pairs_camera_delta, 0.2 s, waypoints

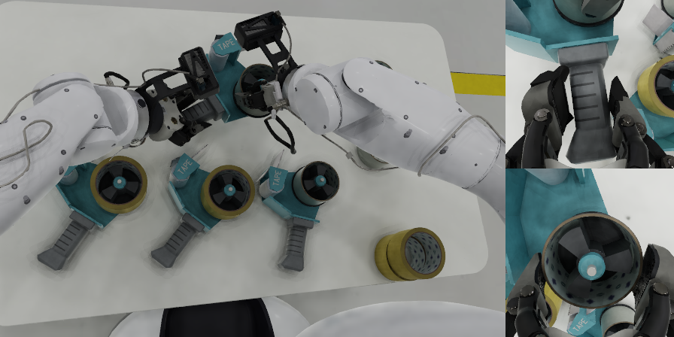R 14 -140 795, -42 -19 89, 86 -41 32, 88. L -93 -92 769, 53 -13 84, 43 90 -13, 36. Camera 848, 24 -25 -94

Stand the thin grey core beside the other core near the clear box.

R: position x=+2 y=-1 z=-3 rotation rx=-3.2 ry=-5.3 rz=+0.5 grip=-41 | L: position x=+0 y=+1 z=+0 rotation rx=+0.0 ry=+0.1 rz=+0.1 grip=-36
